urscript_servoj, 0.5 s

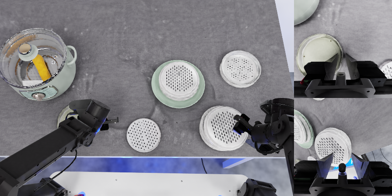R joints -13 65 41 -59 -18 24, 191 -293 76, 19 27 -94, -55 -76 -33, 58. L joints -32 81 36 -23 -18 -35, 265 199 15, 46 7 -88, 12 -99 -2, 25. Camera -1 -3 884, 37 2 -93, 0 -100 -2
servoj([-0.2243, 1.1278, 0.7155, -1.0258, -0.3148, 0.4205]) # right
rq_move(86) # right
servoj([-0.5649, 1.4195, 0.6337, -0.4035, -0.3067, -0.6171]) # left
rq_move(183) # left

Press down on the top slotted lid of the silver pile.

servoj([-0.2147, 1.1266, 0.7409, -1.0426, -0.3135, 0.4498]) # right
rq_move(81) # right
servoj([-0.5636, 1.4218, 0.6327, -0.4055, -0.2939, -0.6178]) # left
rq_move(187) # left
